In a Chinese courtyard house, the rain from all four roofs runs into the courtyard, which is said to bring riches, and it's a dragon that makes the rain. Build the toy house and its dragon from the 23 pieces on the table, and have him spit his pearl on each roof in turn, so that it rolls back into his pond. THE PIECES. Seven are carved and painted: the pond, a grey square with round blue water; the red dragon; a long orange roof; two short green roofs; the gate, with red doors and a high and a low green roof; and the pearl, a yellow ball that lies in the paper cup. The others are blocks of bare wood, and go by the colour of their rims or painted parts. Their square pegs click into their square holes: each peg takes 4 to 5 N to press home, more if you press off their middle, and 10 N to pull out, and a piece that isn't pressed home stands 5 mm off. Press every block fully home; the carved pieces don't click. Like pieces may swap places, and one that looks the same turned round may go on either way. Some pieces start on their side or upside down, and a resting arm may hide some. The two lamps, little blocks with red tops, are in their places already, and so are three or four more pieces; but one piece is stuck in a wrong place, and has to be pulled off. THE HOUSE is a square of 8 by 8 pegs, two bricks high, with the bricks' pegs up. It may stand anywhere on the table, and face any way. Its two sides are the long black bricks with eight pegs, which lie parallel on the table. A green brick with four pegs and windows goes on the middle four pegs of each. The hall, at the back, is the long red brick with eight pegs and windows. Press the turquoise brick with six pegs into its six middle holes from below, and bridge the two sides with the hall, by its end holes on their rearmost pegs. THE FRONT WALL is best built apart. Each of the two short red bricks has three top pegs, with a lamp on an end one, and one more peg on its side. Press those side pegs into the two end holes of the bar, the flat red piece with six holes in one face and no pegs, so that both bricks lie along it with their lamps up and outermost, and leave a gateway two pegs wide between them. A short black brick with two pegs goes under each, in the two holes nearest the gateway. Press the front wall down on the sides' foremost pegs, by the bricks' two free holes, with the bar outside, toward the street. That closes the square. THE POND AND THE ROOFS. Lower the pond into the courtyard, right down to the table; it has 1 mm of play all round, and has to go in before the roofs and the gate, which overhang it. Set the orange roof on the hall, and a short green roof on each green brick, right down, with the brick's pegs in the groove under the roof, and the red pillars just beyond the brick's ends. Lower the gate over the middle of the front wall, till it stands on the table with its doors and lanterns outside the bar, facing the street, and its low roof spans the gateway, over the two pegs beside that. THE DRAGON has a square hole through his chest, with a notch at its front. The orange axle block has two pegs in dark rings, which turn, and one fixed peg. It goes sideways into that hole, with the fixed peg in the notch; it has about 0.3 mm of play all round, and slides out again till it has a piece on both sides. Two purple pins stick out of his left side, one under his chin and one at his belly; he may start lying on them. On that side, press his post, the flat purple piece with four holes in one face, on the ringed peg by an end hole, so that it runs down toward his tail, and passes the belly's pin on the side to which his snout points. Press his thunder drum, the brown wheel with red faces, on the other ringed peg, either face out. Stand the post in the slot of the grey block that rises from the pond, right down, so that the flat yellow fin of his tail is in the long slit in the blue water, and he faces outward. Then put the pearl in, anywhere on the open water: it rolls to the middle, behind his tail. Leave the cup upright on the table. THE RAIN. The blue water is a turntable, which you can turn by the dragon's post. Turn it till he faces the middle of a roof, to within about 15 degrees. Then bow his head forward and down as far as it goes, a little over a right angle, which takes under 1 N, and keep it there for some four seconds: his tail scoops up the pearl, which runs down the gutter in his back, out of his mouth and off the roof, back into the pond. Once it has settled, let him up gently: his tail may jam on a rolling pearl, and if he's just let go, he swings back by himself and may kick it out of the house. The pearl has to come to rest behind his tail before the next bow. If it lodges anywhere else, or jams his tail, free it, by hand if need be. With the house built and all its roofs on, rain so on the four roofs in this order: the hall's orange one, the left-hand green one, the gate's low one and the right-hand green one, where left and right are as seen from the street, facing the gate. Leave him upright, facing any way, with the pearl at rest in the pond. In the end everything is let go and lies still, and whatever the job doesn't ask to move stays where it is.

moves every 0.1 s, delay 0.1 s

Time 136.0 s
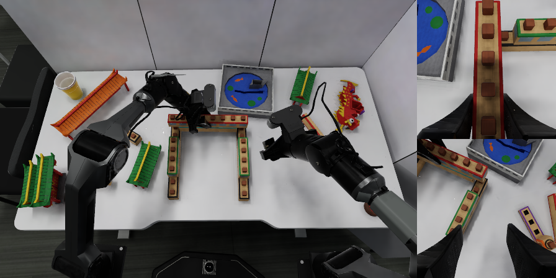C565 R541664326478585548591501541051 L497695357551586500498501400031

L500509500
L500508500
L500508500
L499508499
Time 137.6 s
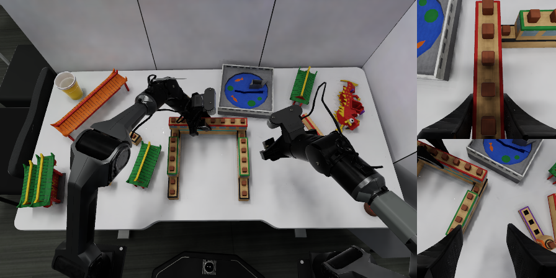C565 R541664326478585548591501541051 L497699357551586499498501400031

L501505501
L501504501
L501504500
L500507498499500501490
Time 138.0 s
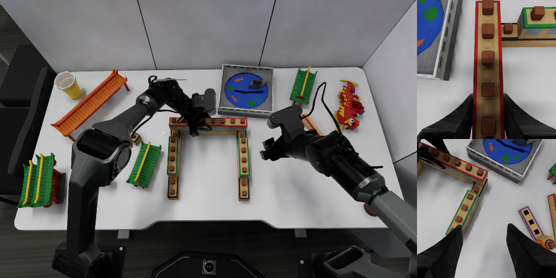C565 R541664326478585548591501541051 L497700357551586500498501400031

L498510496498501502490
L493523490495502505490
L488537484492503508490
L489535485493502507490
L490533486494502507490
L490533486493502507490
L490533485493502507490
L491532485493502506490
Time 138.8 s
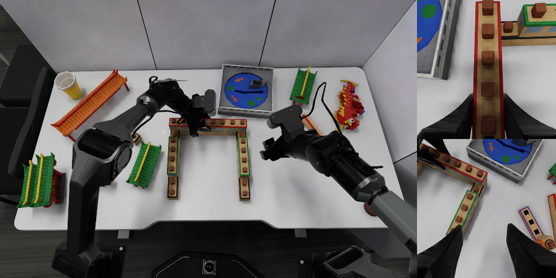C565 R541664326478585548591501541051 L497702357550587499498501400031

L491528487494502506490
L491528486494502506490
L491528486494502506490
L491528487494502506490
L491528486494502506490
L491528486494502506490
L491529486494502506490
L491528486493502506490
L487541482492503507490
L483553478490503509490
L478564472488504511490
L473575464485505513490
L470584457482506515490
L465594450479507517490
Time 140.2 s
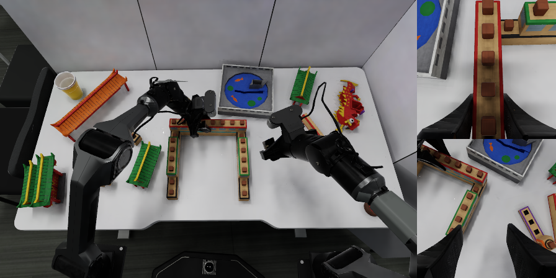C565 R541664326478585548591501541051 L497702357550586499498501400031

L466590451480507517490
L467587452481507516490
L471584453481506514490
L475581454481504513490
L474581454481505513490
L474582455481505513490
L465587452481507517490
L457592450481510521490
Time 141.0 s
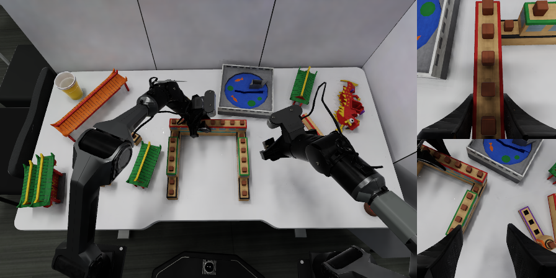C565 R541664326478585548591501541051 L497702357551586499498501400031

L458591450481510521490
L460591450481509520490
L471573461485507515490
L483552472488504509490
L488538480492503506490
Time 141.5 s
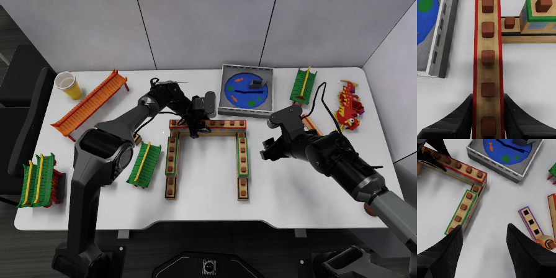C565 R541664326478585548591501541051 L497703357550587499498501400031

L493528487494502504490
L492530486494502504490
L491533483493503505490
L491534483493503505490
L491534483493503505490
L490534483493503506490
L490534483493503506490
L490534483492503506490
L490534483493503506490
L495517492496501503521
L500500500500500500521
L500502499500500500517
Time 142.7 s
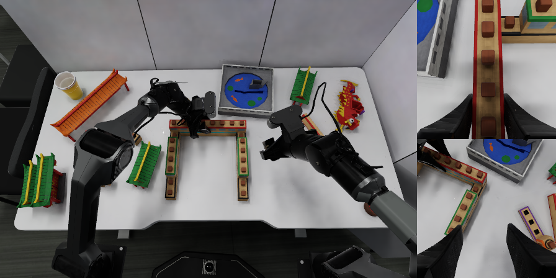C565 R541664326478585548591501541051 L497705357549587499498500400049

hold
L494492499
L489484498
L476472497496493502500
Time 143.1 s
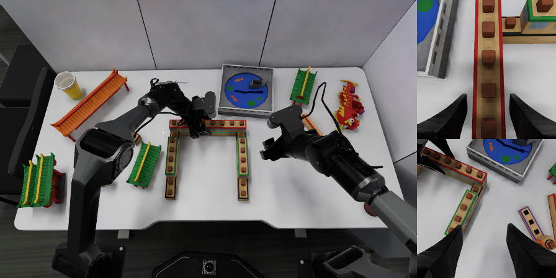C565 R541664326478585548591501541051 L497702358550586501499502400051

L463465497492485503500
L448465493485472505500
L439468490480462506500
L435474485478455506500
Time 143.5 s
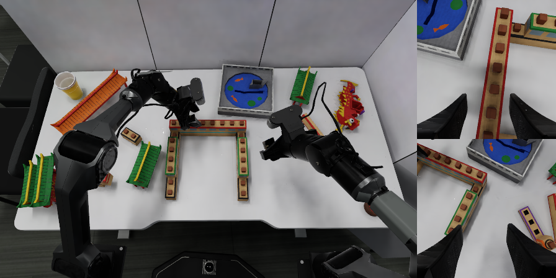C565 R541664326478585548591501541051 L481687358547588506531490406051

L436478481477452505500
L439483478478452505500
L441486476478452504500
L443490472479451504500
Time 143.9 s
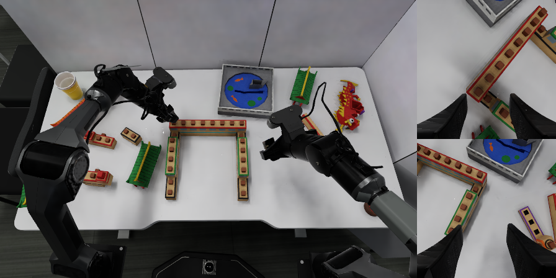C565 R541664326478585548591501541051 L464680354541591511572476435051

L444492470479451504500
L447495468480451504500
L448496466481451503500
L451499463482450503500
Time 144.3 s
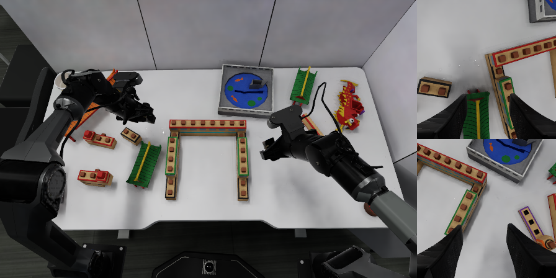C565 R541664326478585548591501541051 L447675346532594513594469488051

L453501461482450503500
L455505459483450502500
L457507458483450502500
L460510457484449502500
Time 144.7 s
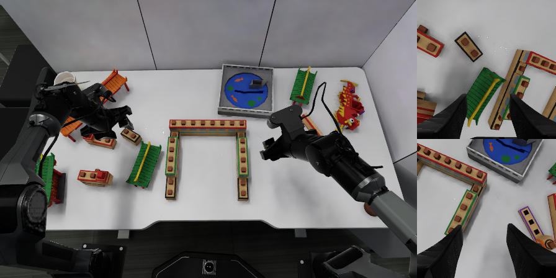C565 R541664326478585548591501541051 L432674333523596513581474553051

L462512456484449503500
L465517454484450503500
L467521454484450503500
L473527458485456503500
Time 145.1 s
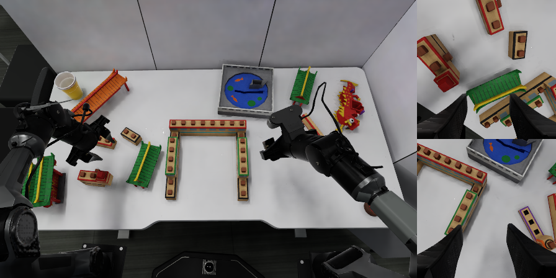C565 R541664326478585548591501541051 L423677320517598508545485588051

L478531463486462503500
L486529473489476502500
L491525482491487502500
L494516490494495502500
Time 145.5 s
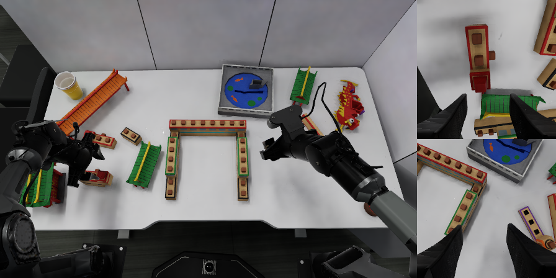C565 R541664326478585548591501541051 L419685312514599502513497599051

L495512493495498502500
L496508493496499502500
L496508493496500502500
L496507493496501502500
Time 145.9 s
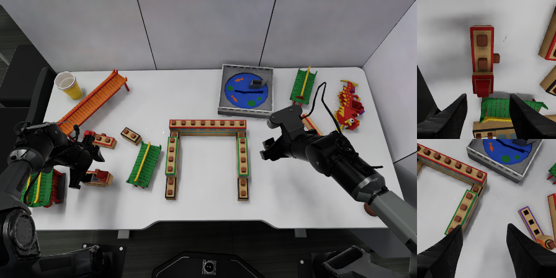C565 R541664326478585548591501541051 L419686312514599501511497599051

L496507493497501502500
L496507493497501502500
L496507493497501502500
L496507494497501502500
L496506494497501501500
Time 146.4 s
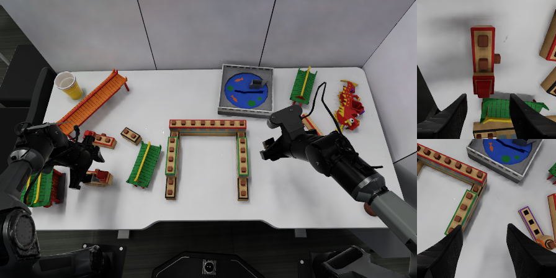C565 R541664326478585548591501541051 L419687311514599501512498599051

L497505495497500501500
L498505495497500501500
L498505495497501501500
L498505495497501501500
L498505495497501501500
L498504495
L498504496
L499504496
L499504496
L498504496
L498504496
L498504496
L499504496
L499504496
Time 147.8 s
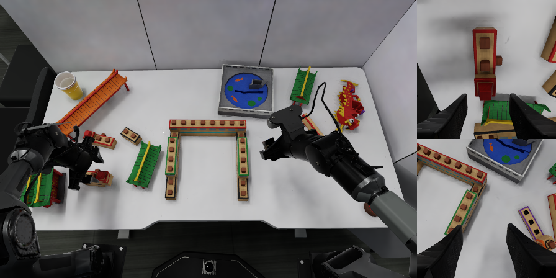C565 R541664326478585548591501541051 L418687311513599500512499599051

L499503496
L499503497
L499503497
L500510497
L501517497
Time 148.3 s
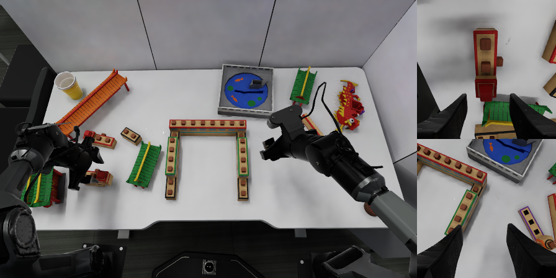C565 R541664326478585548591501541051 L418688311513599499512499599051

L502525498
L503528499
L503526499
L503522499
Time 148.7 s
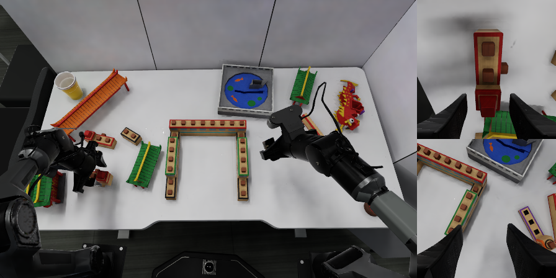C565 R541664326478585548591501541051 L418695310512599498511500599051

L503514499
L503508499
L503504498
L503503498
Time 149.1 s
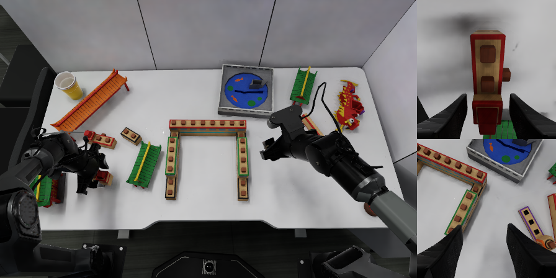C565 R541664326478585548591501541051 L418698311512599499511500599051

L503502498
L502502498
L502502498
L502502499
L502502499
L502501499
L501501499
L501501499
L501501499
L501501499
L501501499
L501501499
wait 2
L501500499500500500460
L501500499500500500460
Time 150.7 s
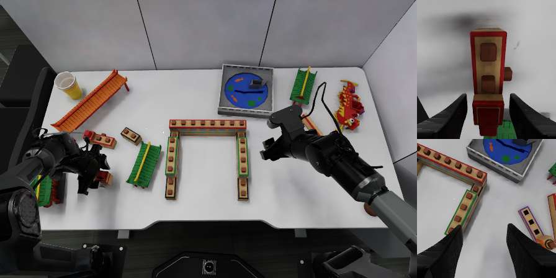C565 R541664326478585548591501541051 L419699310512599498512501599037

L501500499500500500463
L500500500501500500469
L500500500501500500469
L500500500500500500469
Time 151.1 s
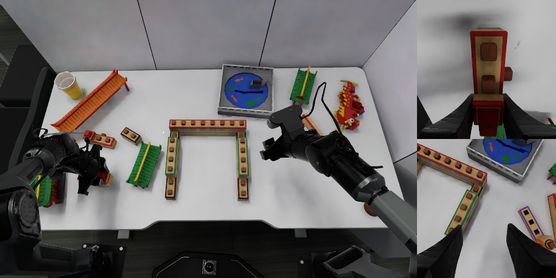C565 R541664326478585548591501541051 L419699310512599498512501599031

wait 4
L501491500
L501483501501501500490
L507468506504513501490
L513455511507525502490
L520453512509538504490
L524457509509546505490
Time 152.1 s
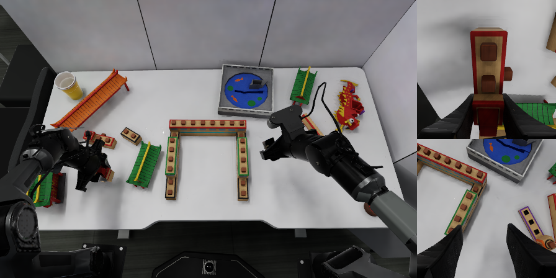C565 R541664326478585548591501541051 L423689313512599501532495595031

L526465506508550506490
L526470504508551506490
L527473503508551507490
L527475503508551507490
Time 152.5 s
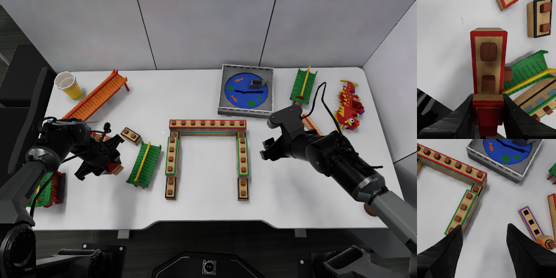C565 R541664326478585548591501541051 L434680313509600503582491556031

L527477502508551507490
L527478501508551506490
L528480499508551506490
L528482499508551506490
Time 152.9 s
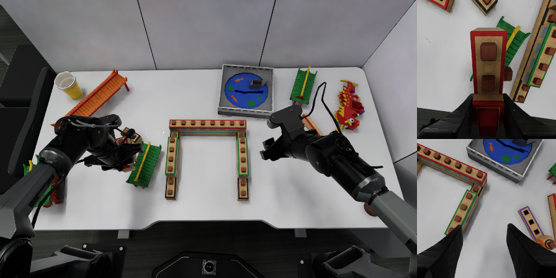C565 R541664326478585548591501541051 L444676312506600505600494501031

L528484498508551506490
L528485497508551506490
L529487495507551507490
L530489495506551507490
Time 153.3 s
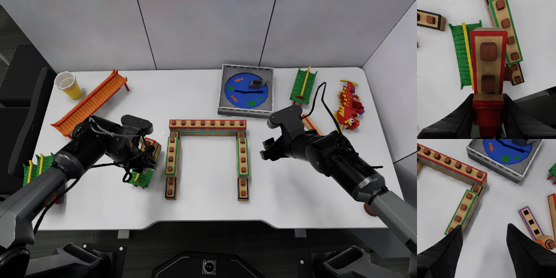C565 R541664326478585548591501541051 L454674310505600508584500446031

L530493493505550507490
L529498492504550508490
L529506490502550509490
L529511489501550510490
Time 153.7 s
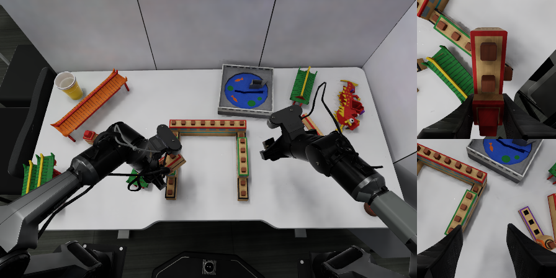C565 R541664326478585548591501541051 L463674306502600508547506412031

L524522488498544511490
L519531489495538512490
L510532494495525510490
L503530498496514508490
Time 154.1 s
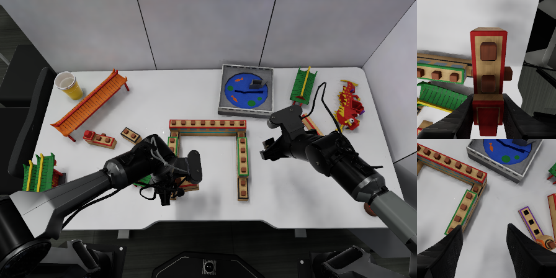C565 R541664326478585548591501541051 L469686301490600501503501400031

L497523502499506504490
L494519504501502502490
L494515505
L494514506
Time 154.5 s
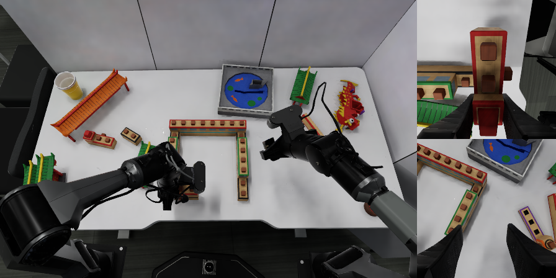C565 R541664326478585548591501541051 L468692300488599499499499400031

L496508506
L497503506
L498499506
L498499505
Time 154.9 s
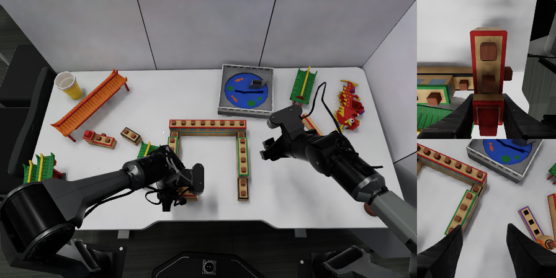C565 R541664326478585548591501541051 L468694300488599500500500400031

L498499505
L499498505
L499498505
L499498505
L499498505
L499498505
L498498505
L499498504
L500499504
L500498503
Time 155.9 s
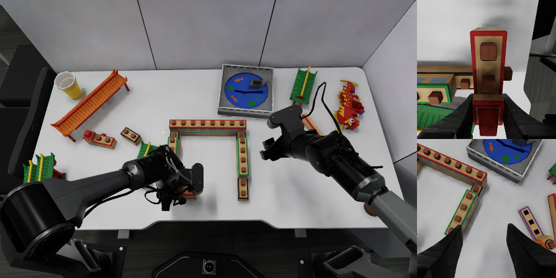C565 R541664326478585548591501541051 L467694301487599500499500400031

L500498503
L501499503
L501499502
L501498502
L500498503
L500499503
L501499503
L501498502
L501498503
L501499503
L500498503
L501499503501501499490
L501500504501501498490
L501500504
L500500503
hold
